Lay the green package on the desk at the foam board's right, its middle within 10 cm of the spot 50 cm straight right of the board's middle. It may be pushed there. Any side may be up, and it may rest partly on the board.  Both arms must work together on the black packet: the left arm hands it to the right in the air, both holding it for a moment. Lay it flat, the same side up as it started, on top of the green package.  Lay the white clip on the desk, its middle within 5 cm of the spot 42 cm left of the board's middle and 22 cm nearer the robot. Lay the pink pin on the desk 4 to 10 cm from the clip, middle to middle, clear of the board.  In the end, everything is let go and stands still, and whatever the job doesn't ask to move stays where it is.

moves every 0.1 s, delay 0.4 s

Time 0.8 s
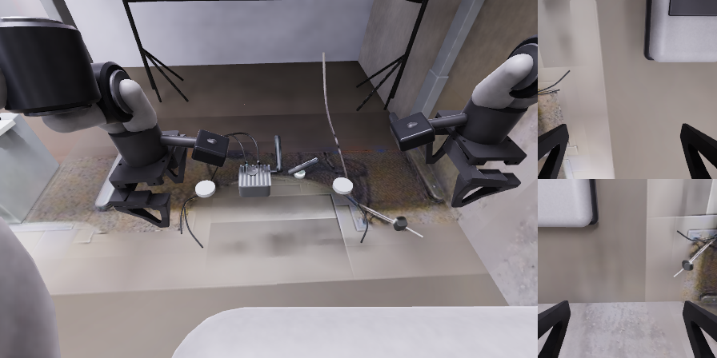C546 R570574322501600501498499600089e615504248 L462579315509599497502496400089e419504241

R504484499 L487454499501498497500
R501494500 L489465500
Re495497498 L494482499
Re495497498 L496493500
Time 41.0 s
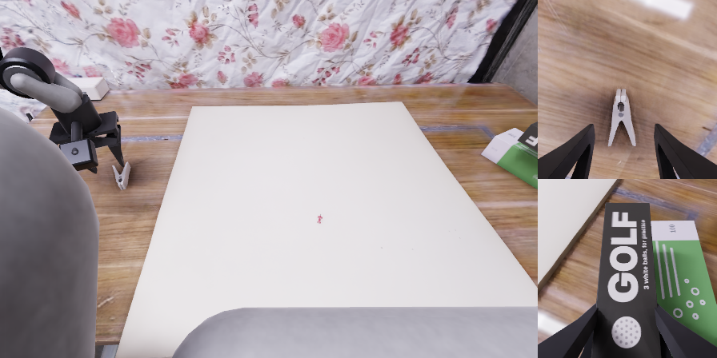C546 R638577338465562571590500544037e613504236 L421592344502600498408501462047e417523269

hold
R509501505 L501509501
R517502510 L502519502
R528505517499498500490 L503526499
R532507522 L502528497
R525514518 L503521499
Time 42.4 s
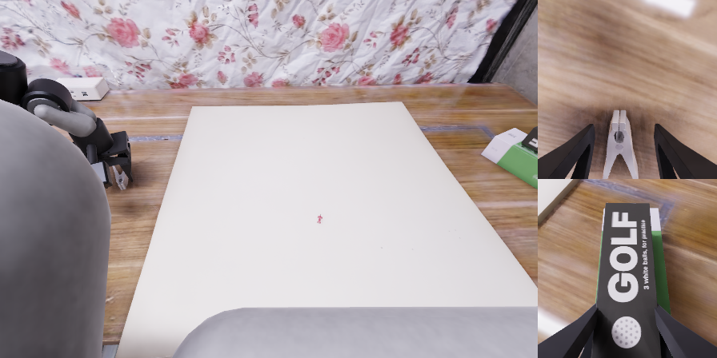C546 R652586348464562569589500546037e615512256 L421604345501600500408501461047e416529270

R500499499500500500508 L500501498499500500486
L500500499499500500486
R500498499 L500500499500500500486
L500500499500500500487
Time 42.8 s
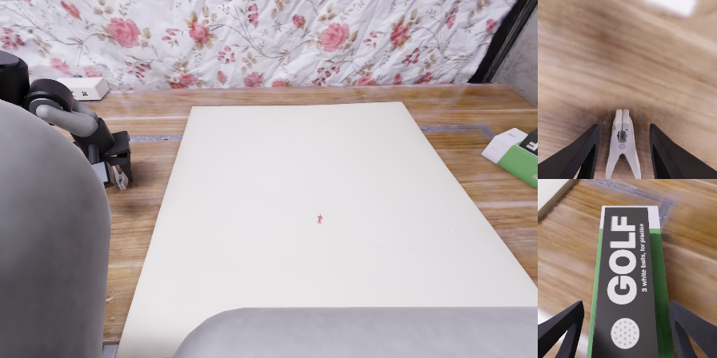C546 R653587348464562570589500546071e615513257 L421604345501600500408501461037e416529270

L501500499499501500489
L501500499500501500493
L500499499500500500493
R503491495 L500489499500500500493
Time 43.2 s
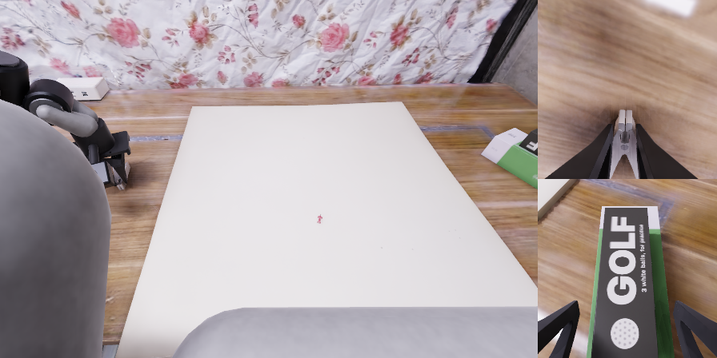C546 R653587348464562570589500546075e615513257 L421604345501600500408501461018e416529270

R505483490 L500479500
R509468484 L499473501
R510461479 L497471502
R509456482 L497483500
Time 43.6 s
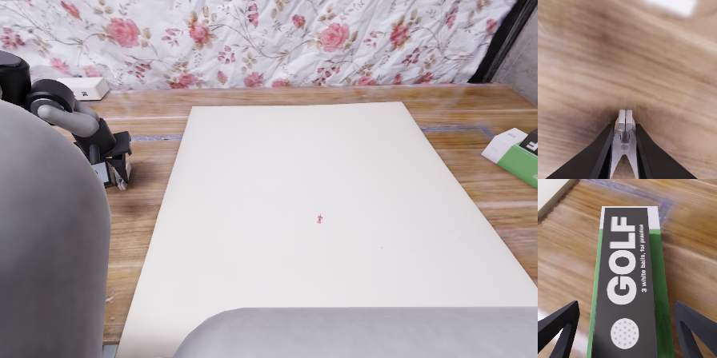C546 R653586348464562570589500546075e615512256 L422604345501600500408501461018e416529270

R507455485 L498493499
R503464490 L499498498
R502473494 L499499498
R500487497
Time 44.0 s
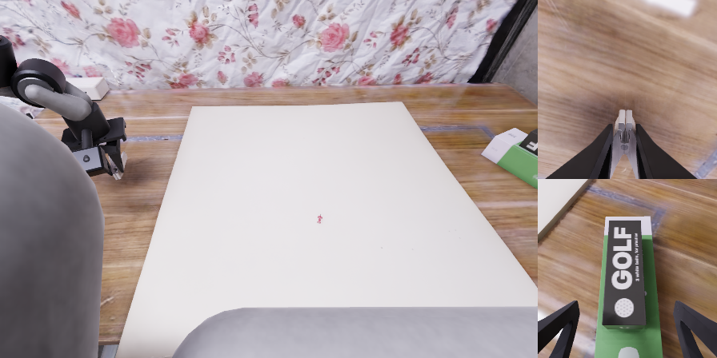C546 R656574342464562570589500545075e614508250 L422596346501600500408501461018e416525269

R499495499 L500498499
hold
hold
hold
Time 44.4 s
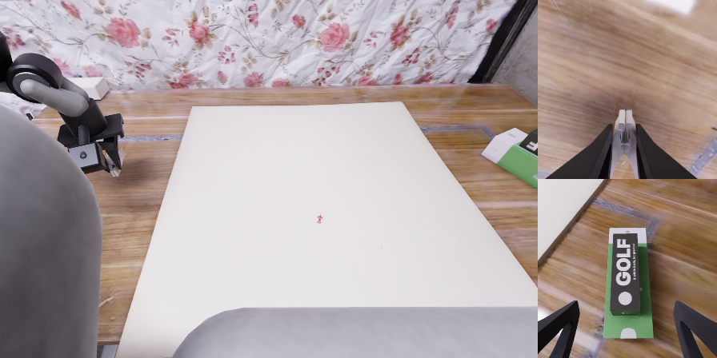C546 R658562338464562570589500545075e613504244 L422594346501600501408501461018e416524269

hold
hold
hold
hold
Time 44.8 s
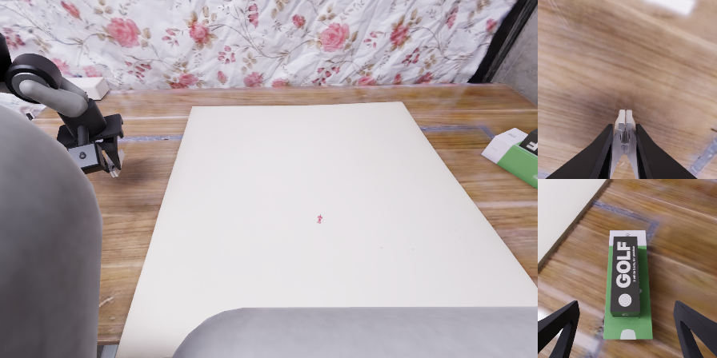C546 R658562338464561570589500546075e613504243 L421595345501600500408501461018e416524269

L501499487500499500490
L501499474
L500498457500496500490
L497497444500494501490
L497497434500494501490
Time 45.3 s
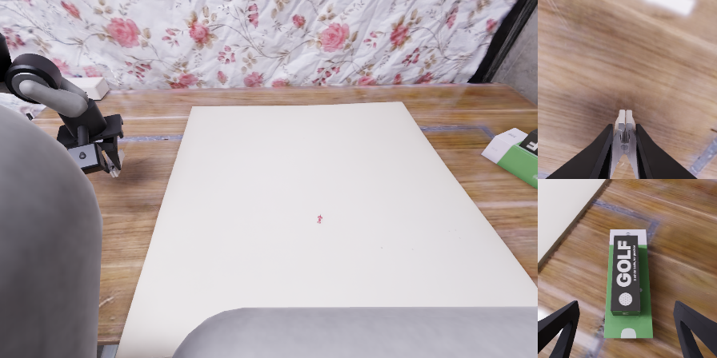C546 R658562338464562570589500546075e613504243 L422595344501600500408501462018e416523267

L495494433502494502490
L496493433502494502490
L497494433502494501490
L497494437502495501490
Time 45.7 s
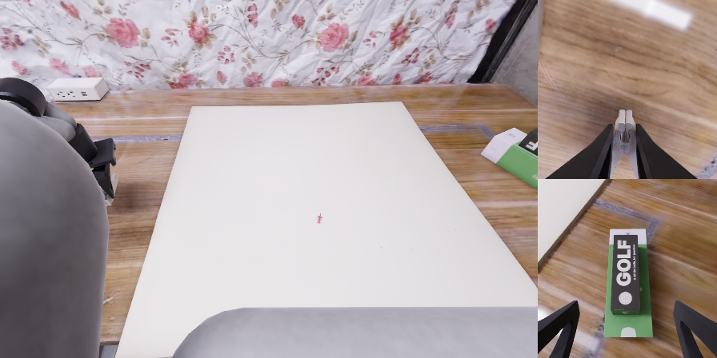C546 R658562338464562570589500546075e613504243 L425596324503600497409501459018e415513252

L496495440502495502490
L497507465502496502490
L496520487502498501490
L498520501
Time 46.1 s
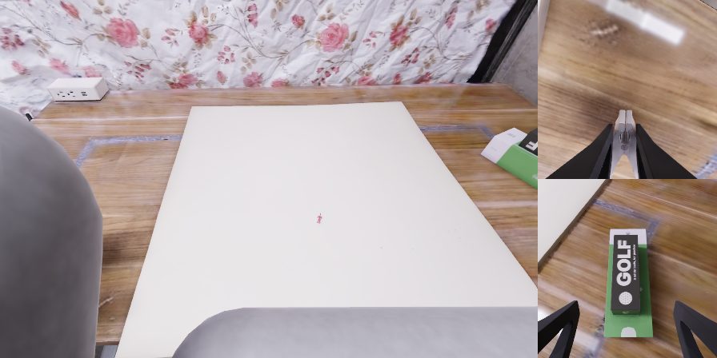C546 R658562338464562570589500546075e613504243 L426595295503600497412501453018e422500229

L500516501
L498509504
L498506503
L498503503501500501524
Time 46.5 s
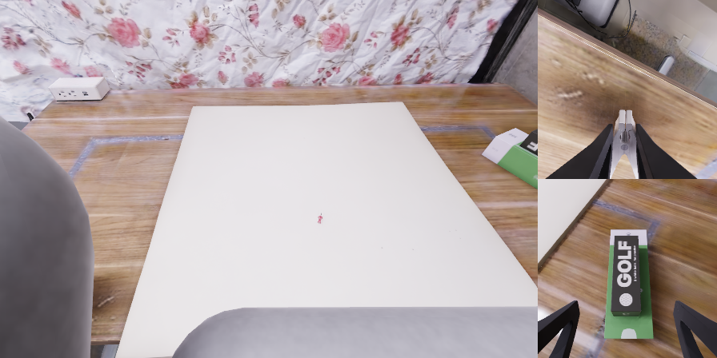C546 R658562338464562570589500546075e613504243 L425598282501600499414500449018e428496218

L498501503501500501524
L498500502501500500518
L498500502
L498500502
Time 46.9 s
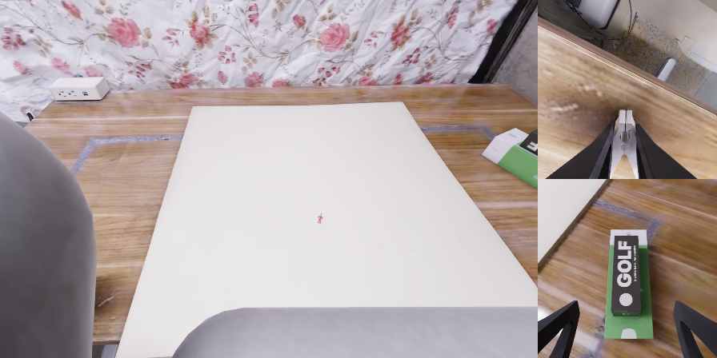C546 R658562338464562570589500546075e613504243 L426603281501600499414500449020e427497220

L497500502
L498500502
L499500502
hold
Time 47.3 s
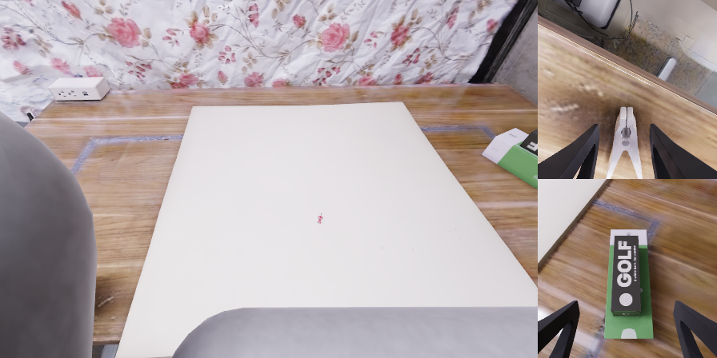C546 R658562338464562570589500546075e613504243 L426603281501600499414501449040e427497220

hold
hold
L500486500
L500473500
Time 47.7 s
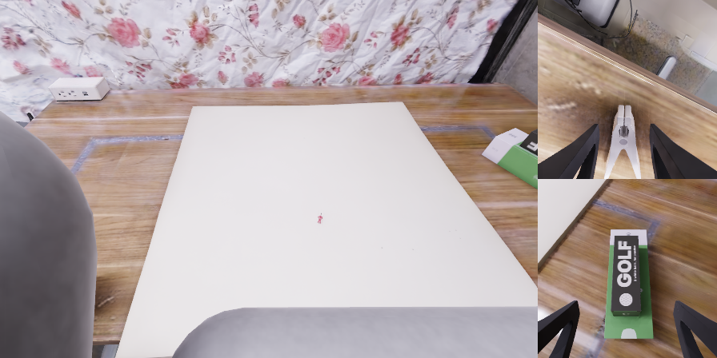C546 R658562338464562570589500546075e613504243 L426604282501600499414501449040e427497220

L513461505500503501493
L526457511500506501493
L549473518500511499494
L560491522500514500500
L569499525500516499500
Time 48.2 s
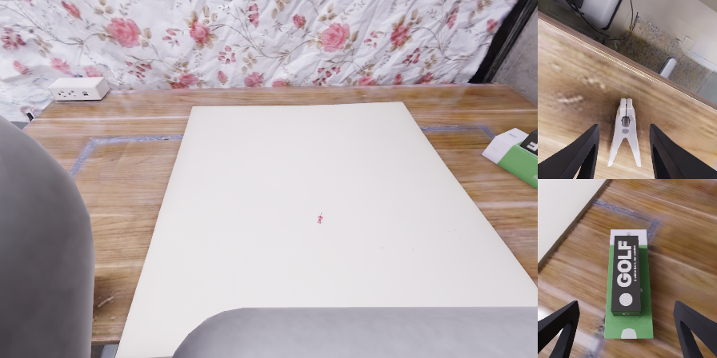C546 R658562338464562570589500546075e613504243 L426598282501600499414501450038e428496219

L568499526500516499500e476520540
L567499526500516500500e478523550
L569496527500517500500
L570496527500517499500
